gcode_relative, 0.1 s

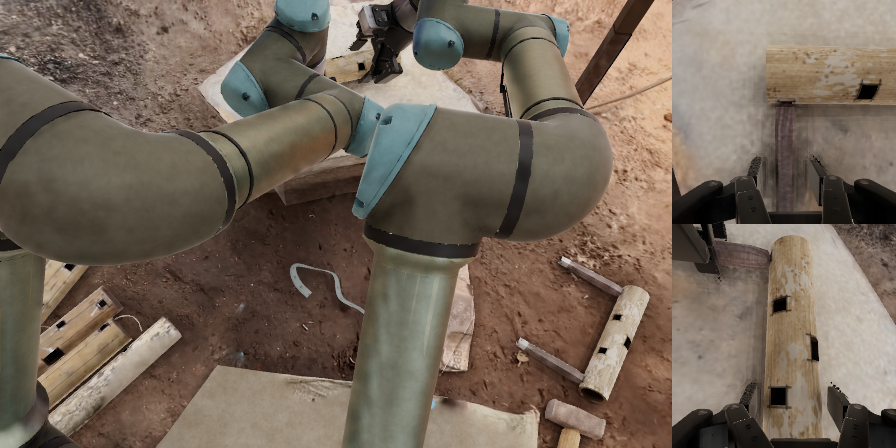R 824 -28 32, 10 47 -88, 88 38 30, 65. L 687 75 27, 15 7 -99, 40 -92 0, 45. Camera 51 -42 886, 44 3 -90, 10 -99 2

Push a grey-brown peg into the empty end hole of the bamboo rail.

T1 G91 G1 X0.3 Y0.3 Z-0.7 A0.0 B0.0 C0.0 S65.6
T2 G91 G1 X0.2 Y0.3 Z-1.3 A0.0 B0.0 C0.0 S45.0
